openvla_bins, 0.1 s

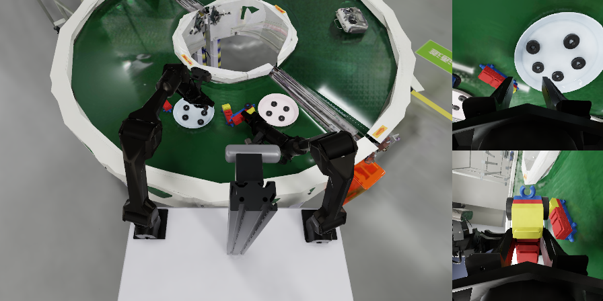R 71 -138 1011, -65 -56 51, 29 44 85, 31. L -100 -178 1036, 22 28 93, -86 -40 32, 41. Camera 936, 1 -47 -88

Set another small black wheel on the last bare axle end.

128 128 128 128 128 128 44 118 130 134 126 122 129 124
